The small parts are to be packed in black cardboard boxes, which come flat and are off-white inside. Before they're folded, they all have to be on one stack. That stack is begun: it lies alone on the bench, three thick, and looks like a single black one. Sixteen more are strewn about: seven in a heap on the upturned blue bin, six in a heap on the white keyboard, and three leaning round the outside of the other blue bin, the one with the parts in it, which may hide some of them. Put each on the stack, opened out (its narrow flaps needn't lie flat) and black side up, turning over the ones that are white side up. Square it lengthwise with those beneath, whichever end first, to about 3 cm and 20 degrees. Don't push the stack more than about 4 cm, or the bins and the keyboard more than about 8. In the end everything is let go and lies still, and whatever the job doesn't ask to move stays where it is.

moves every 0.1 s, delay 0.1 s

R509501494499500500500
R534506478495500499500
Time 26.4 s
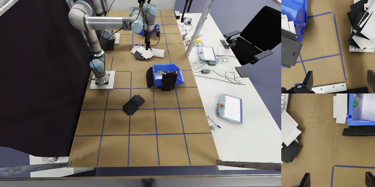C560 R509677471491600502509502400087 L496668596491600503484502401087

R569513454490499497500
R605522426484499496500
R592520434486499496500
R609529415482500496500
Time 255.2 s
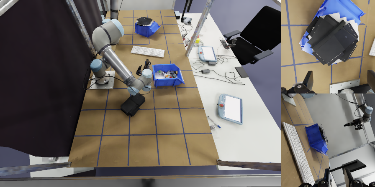C560 R510697455500500600536407500028 L511655680491596472505473404087

R483481618508484515500
R475482617506484516500
R469483617505483517500
R465485610504484516500
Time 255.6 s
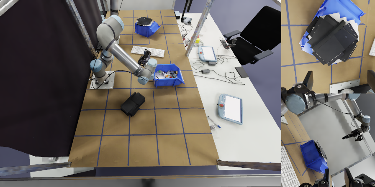C560 R507692484487492599547412499028 L511655680491596472505473404087

R466488593503486514500
R473492569502489511500
R482495544501493507500
R489498525501496504500
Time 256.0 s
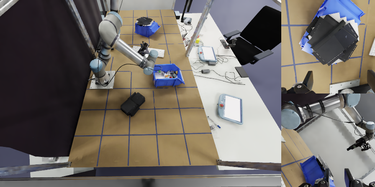C560 R499688507476487596557418503028 L511655680491596472505473404087

R495499513500498502500
R497500506
R499501503
R500501502
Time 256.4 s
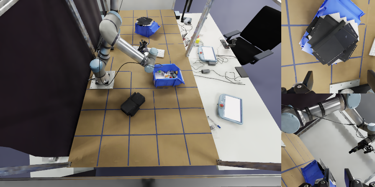C560 R497688511474486596559419504028 L511655680491596472505473404087

hold
hold
R503501503500500501500
R511501510499501503500
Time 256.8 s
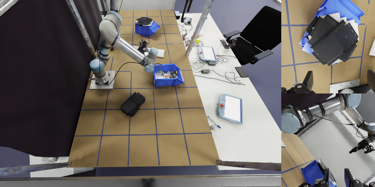C560 R497688512474486596559419505028 L511655680491596472505473404087

R522501522497502507500
R536501538494504511500
R550502556492505516500
R561504575489507520500
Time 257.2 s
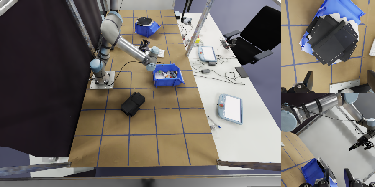C560 R501688517476488596563422506028 L511655680491596472505473404087

R568506594487508524500
R571509611485510527500
R554508590489508521500
R551510602488509523500
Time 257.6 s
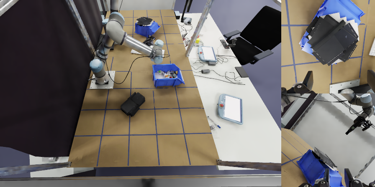C560 R517690538484494599576436509028 L511655680491596472505473404087

R546513614487510524500
R543517633485512527500
R532515608488510522500
R524518617487512523500
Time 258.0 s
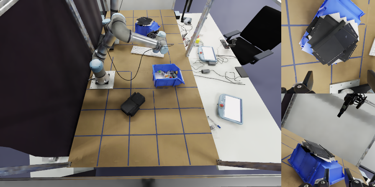C560 R529692564492503600588454508028 L511655680491596472505473404087

R514520624486513523500
R508516598489511518500
R499519608488512519500
R489521611488514519500
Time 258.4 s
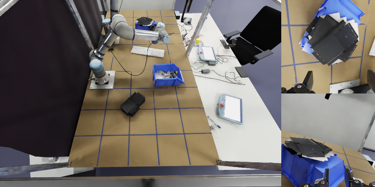C560 R533697592501513599596471503028 L511655680491596472505473404087

R480523618488515520500
R470523619488516520500
R463522611489516518500
R459520598490515516500
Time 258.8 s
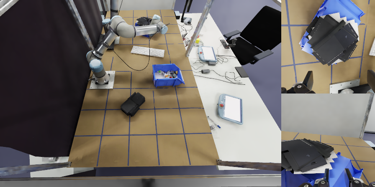C560 R529702620509524597599487494028 L511655680491596472505473404087

R459518582492514513500
R463514564493511510500
R471511545495508507500
R481507528497505505500
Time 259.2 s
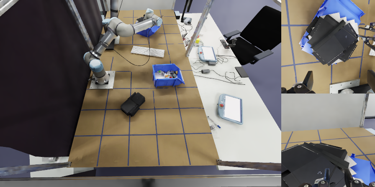C560 R519706641517533593598497483028 L511655680491596472505473404087

R489504515498503503500
R495502507
R498501503
hold
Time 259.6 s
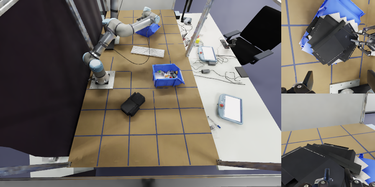C560 R516707646519535592598500480028 L511655680491596472505473404087

hold
hold
hold
hold
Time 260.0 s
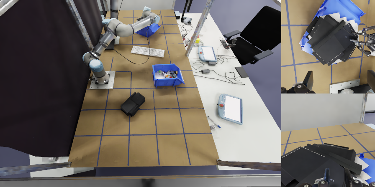C560 R516707646519535592598500479028 L511655680491596472505473404087

R500503501500500500487
R500506503500500500487
R499509505500500500472
R499511507500500499472
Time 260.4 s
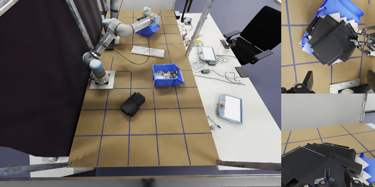C560 R516708646519536591598500479025 L511655680491596472505473404087

R499511506500500499478
R499511504501500500485
R499510503501500500492
R500509501
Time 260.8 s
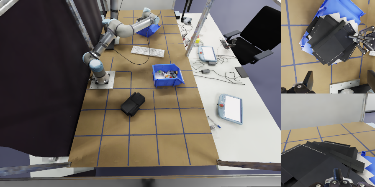C560 R515710648520535592598500479000 L511655680491596472505473404087

R499508496
R499506492
R499503489
R500499487
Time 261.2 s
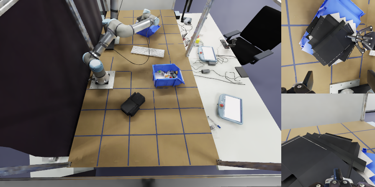C560 R515713647519535592598501479000 L511655680491596472505473404087

R500498486
R499498487
R499498488
R499498489
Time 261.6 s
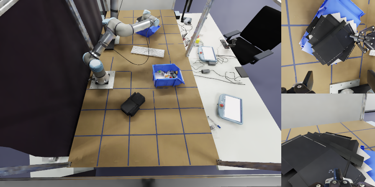C560 R515714644519535592598501479000 L511655680491596472505473404087

R500498489
R500498490
R500498491
R500498492
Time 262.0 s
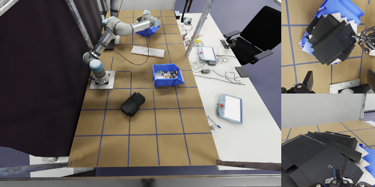C560 R515714642519535592598501479000 L511655680491596472505473404087

R500498493
R500498494
R500498494
R500498495
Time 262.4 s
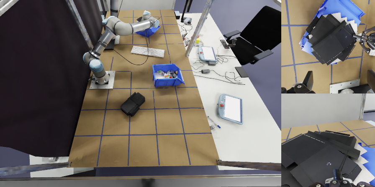C560 R515714640519535592598501479000 L511655680491596472505473404087

R500497495
R500497495
R500497495
R500498495
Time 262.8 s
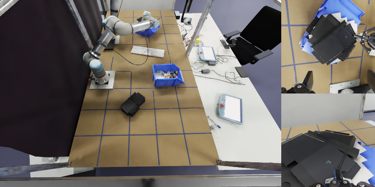C560 R515714639519535592598501479000 L511655680491596472505473404087

R500498495
R500498495
R500498495
R500498495
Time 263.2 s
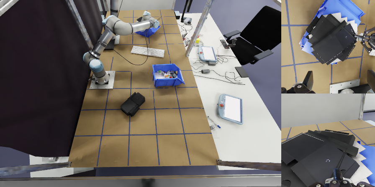C560 R515714638519535592598501479000 L511655680491596472505473404087

R500497495
R500497496
R500497497
R500497498
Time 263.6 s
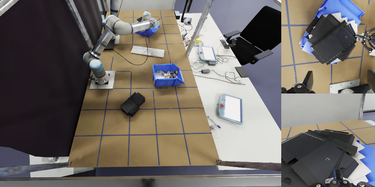C560 R515714637519535592598501479000 L511655680491596472505473404087

R500497499
R500498499
hold
hold
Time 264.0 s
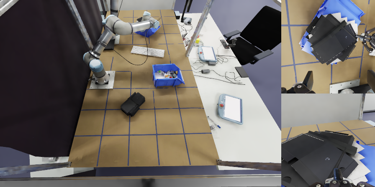C560 R515714637519535592598501479000 L511655680491596472505473404087

hold
hold
hold
hold
R498499495502499497514
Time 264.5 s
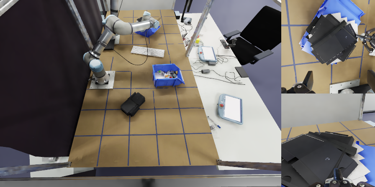C560 R515713637519535592598500479000 L511655680491596472505473404087

R497497489505498494512
R496496484507497492512
R496495483508496491512
R494496483507497492524
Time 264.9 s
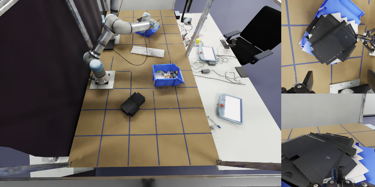C560 R514713635519531593598497481010 L511655680491596472505473404087

R493498484506497493517
R492499485506498494518
R492500487505498495518
R492500488505498495511
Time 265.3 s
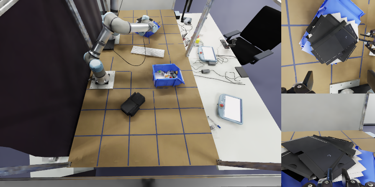C560 R513712631519524595598492483025 L511655680491596472505473404087

R492500489504498496500
R493500490504498496500
R494500491503499496500
R494500492503499497500
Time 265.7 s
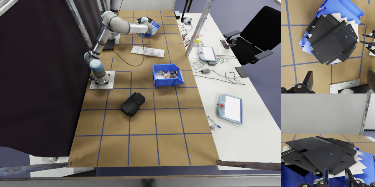C560 R511712628518520596598489484030 L511655680491596472505473404087

R495500493503499497500
R495500493503499498500
R496500494502499498500
R497500495
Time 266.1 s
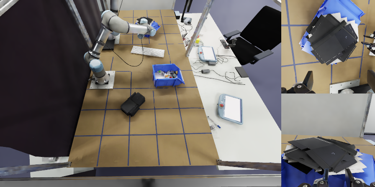C560 R510712626518517597598487484030 L511655680491596472505473404087

R498500496497496476506
R499500498492492453506
R499500499488489432506
R500500499485487418506
